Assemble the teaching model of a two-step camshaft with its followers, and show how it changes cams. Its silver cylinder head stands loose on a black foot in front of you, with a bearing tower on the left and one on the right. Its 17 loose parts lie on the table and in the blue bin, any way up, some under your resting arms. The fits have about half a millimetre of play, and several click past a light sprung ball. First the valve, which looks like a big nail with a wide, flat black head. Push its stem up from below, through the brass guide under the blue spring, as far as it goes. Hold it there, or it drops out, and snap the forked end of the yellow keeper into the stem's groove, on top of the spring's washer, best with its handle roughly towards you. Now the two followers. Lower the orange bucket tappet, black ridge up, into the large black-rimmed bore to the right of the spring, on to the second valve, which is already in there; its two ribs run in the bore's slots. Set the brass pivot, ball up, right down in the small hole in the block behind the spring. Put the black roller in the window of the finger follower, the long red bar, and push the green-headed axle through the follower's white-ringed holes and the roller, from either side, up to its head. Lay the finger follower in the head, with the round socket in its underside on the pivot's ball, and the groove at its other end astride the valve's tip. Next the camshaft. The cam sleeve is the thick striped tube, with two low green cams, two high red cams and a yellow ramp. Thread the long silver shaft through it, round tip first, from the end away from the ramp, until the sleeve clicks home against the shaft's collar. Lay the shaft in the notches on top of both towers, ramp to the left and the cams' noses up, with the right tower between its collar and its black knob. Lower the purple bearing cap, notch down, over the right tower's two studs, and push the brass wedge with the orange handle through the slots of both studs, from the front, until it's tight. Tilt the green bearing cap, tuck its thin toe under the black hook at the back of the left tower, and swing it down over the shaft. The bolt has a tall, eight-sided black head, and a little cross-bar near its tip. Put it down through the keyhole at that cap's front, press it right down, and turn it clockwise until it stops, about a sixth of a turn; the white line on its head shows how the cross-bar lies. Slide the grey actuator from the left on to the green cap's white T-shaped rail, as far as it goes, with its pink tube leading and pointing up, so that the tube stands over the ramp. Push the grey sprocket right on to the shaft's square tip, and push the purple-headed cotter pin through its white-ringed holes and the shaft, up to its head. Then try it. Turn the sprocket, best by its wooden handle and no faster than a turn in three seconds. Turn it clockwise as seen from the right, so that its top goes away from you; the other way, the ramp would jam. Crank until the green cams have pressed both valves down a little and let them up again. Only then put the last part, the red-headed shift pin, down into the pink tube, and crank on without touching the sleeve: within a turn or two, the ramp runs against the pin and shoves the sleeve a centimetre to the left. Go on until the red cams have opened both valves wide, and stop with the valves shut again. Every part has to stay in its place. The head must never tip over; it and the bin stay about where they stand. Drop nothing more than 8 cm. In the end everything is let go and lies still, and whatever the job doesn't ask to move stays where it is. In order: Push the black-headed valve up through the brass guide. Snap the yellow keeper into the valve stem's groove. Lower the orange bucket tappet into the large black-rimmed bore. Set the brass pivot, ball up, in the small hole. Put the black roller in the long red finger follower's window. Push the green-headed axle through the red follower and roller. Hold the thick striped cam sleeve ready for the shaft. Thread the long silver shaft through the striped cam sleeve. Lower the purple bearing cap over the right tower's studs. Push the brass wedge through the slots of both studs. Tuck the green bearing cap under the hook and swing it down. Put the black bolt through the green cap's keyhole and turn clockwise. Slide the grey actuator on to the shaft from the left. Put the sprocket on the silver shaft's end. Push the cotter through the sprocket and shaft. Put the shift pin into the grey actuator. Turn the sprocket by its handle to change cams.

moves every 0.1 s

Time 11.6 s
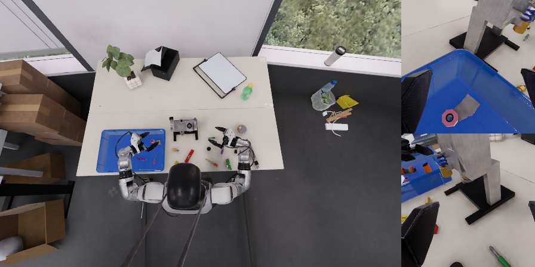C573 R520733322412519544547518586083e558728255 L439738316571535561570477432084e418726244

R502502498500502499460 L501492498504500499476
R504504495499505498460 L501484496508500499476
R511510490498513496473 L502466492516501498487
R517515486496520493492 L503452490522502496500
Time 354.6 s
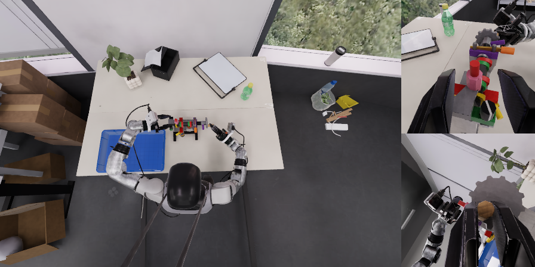C573 R516717330424467556497588548013e552731261 L467700326589531532533502406048e414689267

R499491506 L474499488500497497520
R499492507e493501509 L472504486502493495500
R499494508e492501509 L474510482504490492500
R500495509 L477510482506489491500
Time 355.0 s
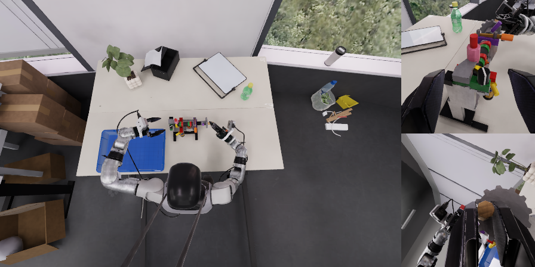C573 R516715332424467556497588548013e551730264 L457703321587527541542502409059e411687258

R499497509 L477511482506488490500
R499498510 L478512483506488490500
R499500511 L476513483506487490500
R499502511 L473515483505487490500
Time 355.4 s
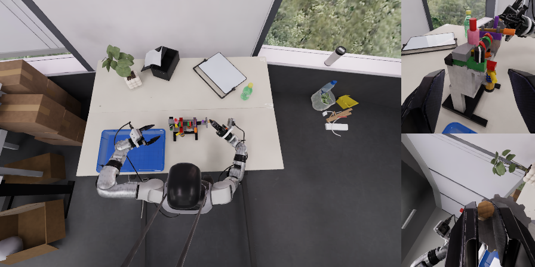C573 R515714335424467555496588548013e550729266 L449707315583515554554503416059e411683250

R499503510 L472515483504486491500
R499504510 L472516484504487492500
R499506510 L478514487503489495500
R499507509 L482512490501492496500
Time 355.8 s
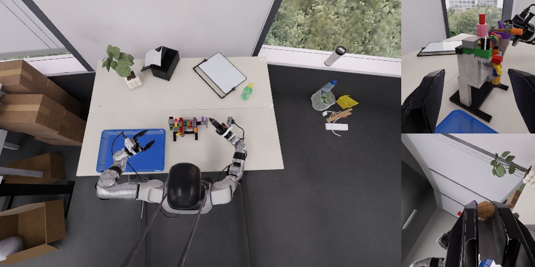C573 R515715337424466555495587548013e550728269 L442711311576504565565503424059e411683249

R499509508 L488509494499495498500
R499510507 L492507496498497499500
R500511506 L494507498497497500500
R499512505 L495507498497498500500
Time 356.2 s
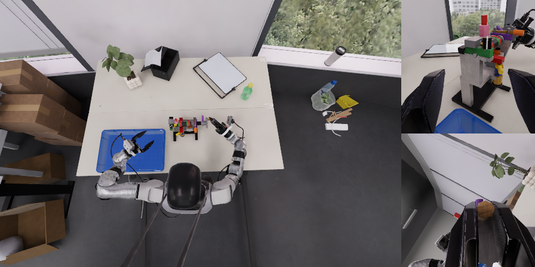C573 R515717339424465555495587549013e549727270 L441711310575501566566503425059e411683249

R499513503 L495507498496498500500
R499514502 L496507498496498500500
R499514500 L496506498497498501500
R499515499 L498504499
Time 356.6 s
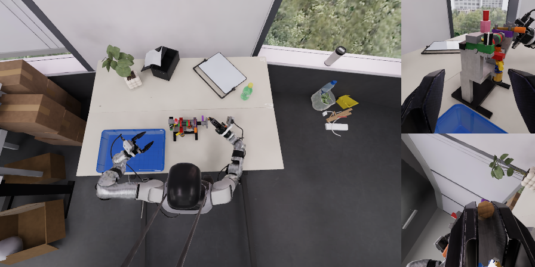C573 R515719339425464555496586550013e549727271 L440712310574503567567501426059e411683249

R500516497 L499502499
R500516495
R499510494
R499507494
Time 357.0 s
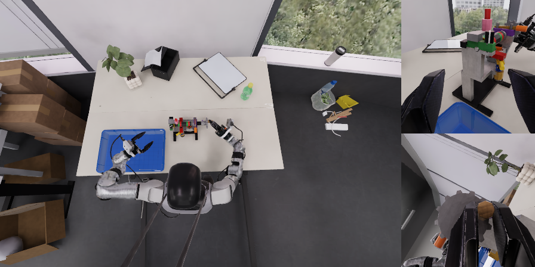C573 R515723337424466556496588548013e549728269 L439713310573504568568501427059e411683249

R499506494
R500505493
R500503493
R499503492
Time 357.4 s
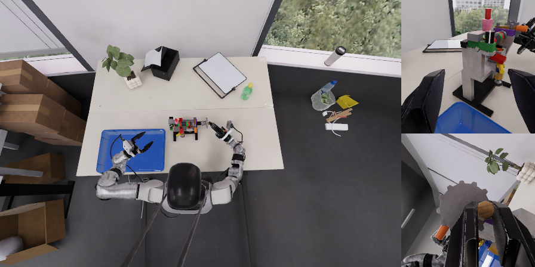C573 R516724335424466555497587549013e549730266 L439713310573504568568501427059e411683249

R499501492
R500500492
R499498494
R500497495
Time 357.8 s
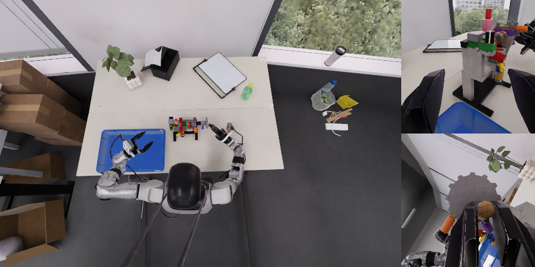C573 R516724332424466555496587549013e550731263 L439713310573504568568501427059e411683249

R500498497
hold
hold
hold
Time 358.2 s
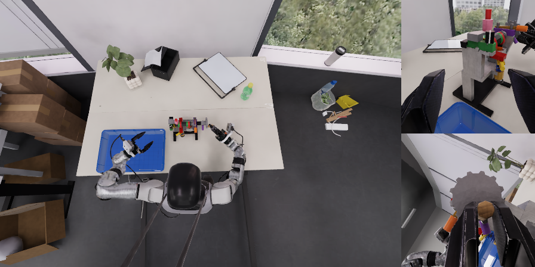C573 R516723331424466555496587548013e550731262 L439713310573504568568501427059e411683249

hold
R500498498
R500495496
R500492495
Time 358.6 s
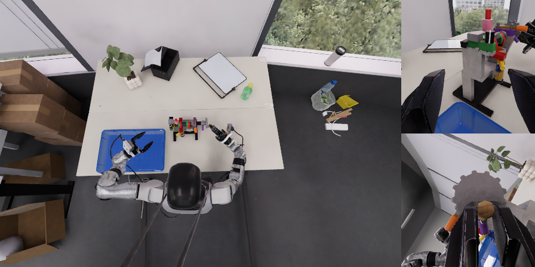C573 R516722330424467556497588548013e550732261 L439713310573504568568501427059e411683249

R500491496
R500490497
R500490498
R500489500
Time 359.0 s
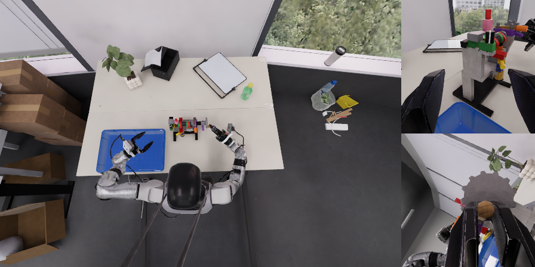C573 R516720330424468556497588547013e551732260 L439713310573504568568501427059e411683249

R499489501
R499492501
R500494501
R500496501
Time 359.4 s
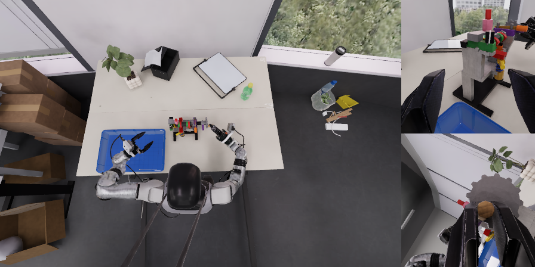C573 R516718330424468556497588547013e551732261 L439713310573504568568501427059e411683249

R500496501
R500497501
R500497501
R500498501
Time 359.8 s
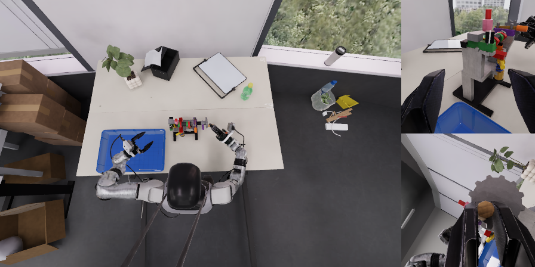C573 R516718330424467556497588548013e551732261 L439713310573504568568501427059e411683249

hold
hold
hold
hold
R500500500500500500517
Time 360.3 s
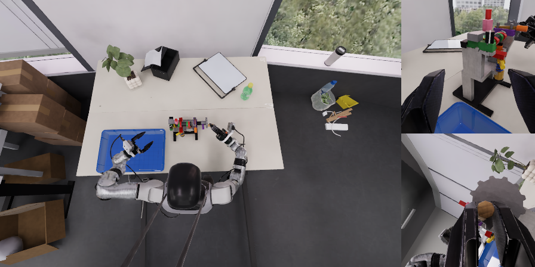C573 R516717330424467556497588548014e551731261 L439713310573504568568501427059e411683249

R500500500500500500517
R500500500500500500513
hold
hold
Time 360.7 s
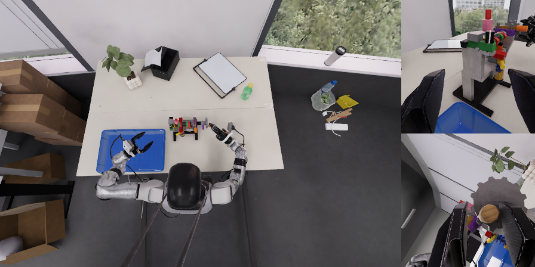C573 R516717330424467555497588548029e551731261 L439713310573504568568501427059e411683249

hold
R502501499
R503502497
R508505494
R512507491
R516507489
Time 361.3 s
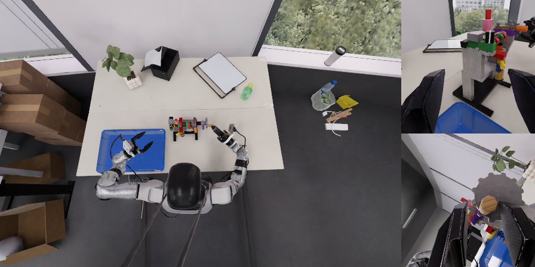C573 R518718328424466555496588548029e553731259 L439713310573504568568501427059e411683249

R518509489
R518509488500501499531
R518509488500501498531
R513503488511504484518
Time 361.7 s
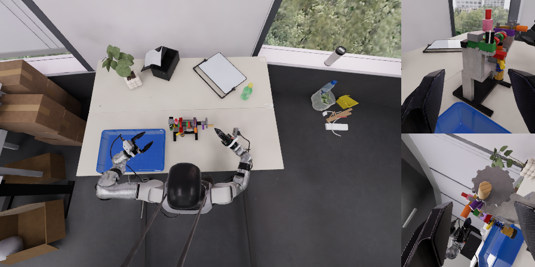C573 R524721323423467555498587549058e556730255 L439713310573504568568501427059e411683249

R509497489521506471500
R506492489529508461500
R505490490530508460500
R505489491531509459500
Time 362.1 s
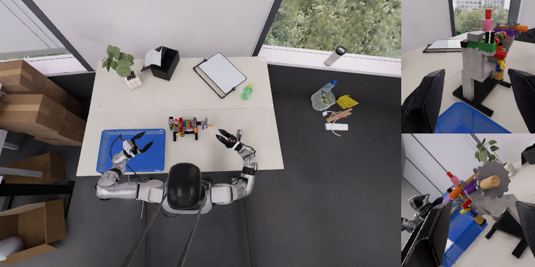C573 R526719319417485554535562570059e560727249 L439713310573504568568501427059e411683249

R505489491532509459500
R506490493529509462500
R507491494526508465500
R507492496520507474500
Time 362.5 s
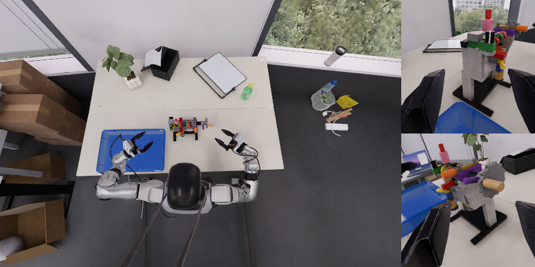C573 R527716316419503558558517580059e563724244 L439713310573504568568501427059e411683249

R506494498515505481500
R505497500508504490500
R505499501504503494500
R505500501502503497500
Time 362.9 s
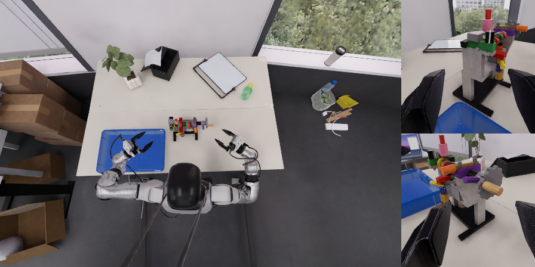C573 R527714315420506560560503580059e564723243 L439713310573504568568501427059e411683249

R505501502501502498500
R505501502
R505502502
R504501501
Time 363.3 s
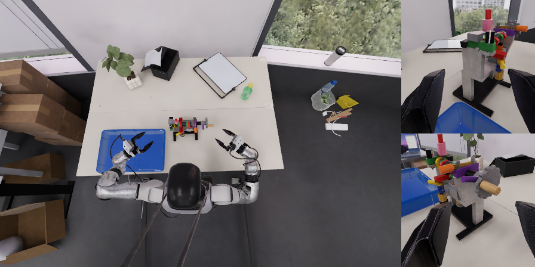C573 R528714315421506561561502579059e564723242 L439713310573504568568501427059e411683249

R503501501
hold
hold
hold
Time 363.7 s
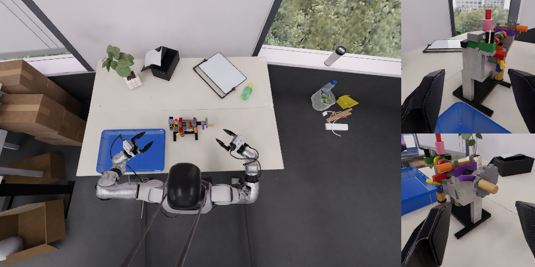C573 R528715316421507561562502579059e564723242 L439713310573504568568501427059e411683249

hold
hold
hold
hold
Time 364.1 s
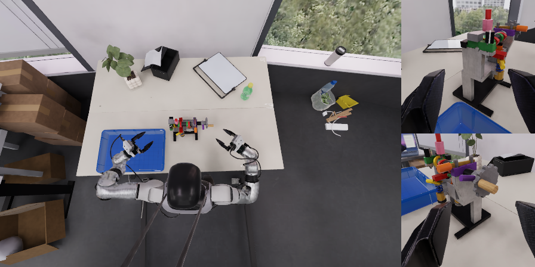C573 R528715316421507562562502579059e564723242 L439713310573504568568501427059e411683249

hold
hold
hold
hold
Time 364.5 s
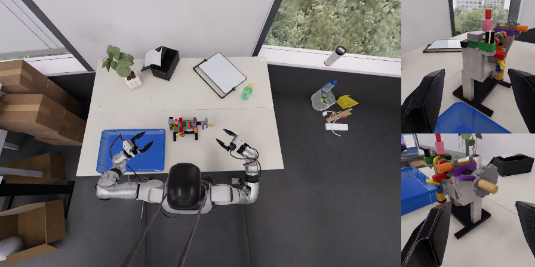C573 R528715316421507562562502579059e564723242 L439713310573504568568501427059e411683249

hold
hold
hold
hold
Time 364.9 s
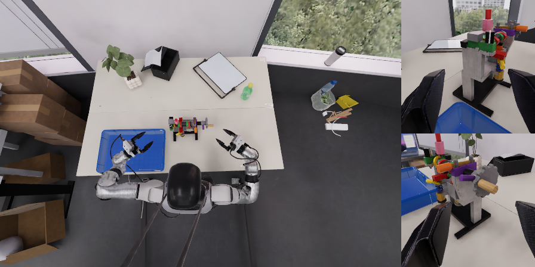C573 R528715316421507562562502579059e564723242 L439713310573504568568501427059e411683249

done
